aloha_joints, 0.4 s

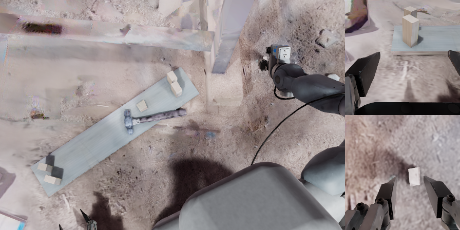R joints -43 38 -34 62 94 -5 20, 456 -502 28, 50 -19 -85, -38 -93 -1, 37. L joints 114 -69 -32 -85 -28 -34 -4, 210 404 133, 91 18 -37, 19 -98 0, 83. Camera 113 70 1455, 20 -9 -97, -43 -91 0
[1.990, -1.202, -0.558, -1.491, -0.483, -0.589, -0.065, 0.82, -0.754, 0.662, -0.586, 1.090, 1.642, -0.079, 0.350, 0.36]

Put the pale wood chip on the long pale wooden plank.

[1.990, -1.202, -0.558, -1.491, -0.483, -0.589, -0.065, 0.82, -0.732, 0.708, -0.593, 0.997, 1.629, -0.087, 0.316, 0.31]
